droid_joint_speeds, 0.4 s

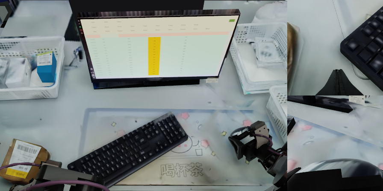R joints -43 88 17 23 -62 -45, 284 -293 73, 84 42 -35, 46 -89 1, 84. L joints 79 77 26 -41 47 94, 150 359 52, 72 -15 -68, -24 -97 -3, 0. Camera -119 77 883, 59 -2 -81, -3 -100 0

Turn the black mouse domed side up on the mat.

[0.07, -0.34, -0.03, -0.54, 0.51, -0.03, 0.08, 0.00, 0.00, 0.00, 0.00, 0.00, 0.00, 1.00]
